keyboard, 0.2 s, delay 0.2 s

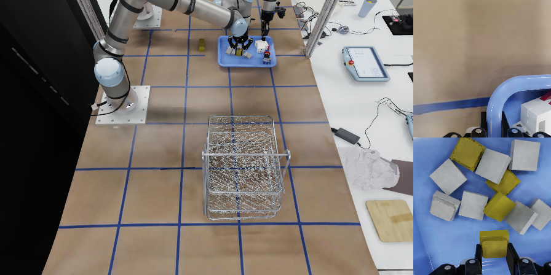R 177 932 1085, 0 99 -12, 99 -2 -15, 30. L 343 967 1249, -1 96 -26, -2 -26 -96, 16. Camera 988, -1 87 49, 100 1 0

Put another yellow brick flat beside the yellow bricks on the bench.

R> x13 L> x16
